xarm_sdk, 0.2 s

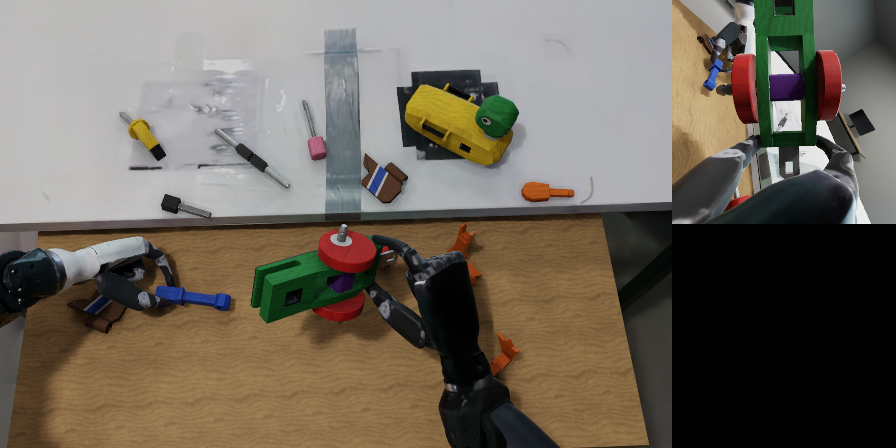R 444 -48 107, 54 82 -19, 56 -18 81, 51, tips 0 95 172, 1 163 187, -13 98 116, -31 103 119, -51 105 116. L 445 223 -34, -26 -82 -51, 95 -11 -30, 19, tips 37 93 173, 37 132 183, 37 94 119, 53 96 115, 70 102 111. Camera 126 -17 905, 42 2 -91, 4 -100 0
right.set_servo_cartesian([443.6, -47.7, 107.3, 103.3, -33.4, 139.2])
right.set_gripper_position(497)
right.move_thumb(0.2, 95.3, 171.9)
right.move_index(1.2, 163.2, 187.3)
right.move_middle(-13.1, 97.9, 116.4)
right.move_ring(-30.8, 102.8, 119.0)
right.move_little(-51.4, 104.5, 115.5)
left.set_servo_cartesian([445.0, 222.8, -34.3, -149.4, 53.4, 109.0])
left.set_gripper_position(191)
left.move_thumb(36.6, 93.4, 173.1)
left.move_index(37.4, 132.5, 182.7)
left.move_middle(37.2, 94.0, 118.8)
left.move_ring(53.3, 96.2, 114.9)
left.move_little(70.4, 102.2, 111.5)

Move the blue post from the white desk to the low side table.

right.set_servo_cartesian([443.6, -47.7, 107.3, 103.4, -33.4, 139.2])
right.set_gripper_position(15)
right.move_thumb(0.7, 94.5, 172.2)
right.move_index(1.2, 162.5, 187.3)
left.set_servo_cartesian([444.0, 225.6, -36.3, -149.2, 52.7, 109.8])
left.set_gripper_position(0)
left.move_thumb(36.6, 93.0, 173.2)
left.move_index(37.4, 132.7, 182.8)
left.move_little(70.4, 102.2, 111.4)
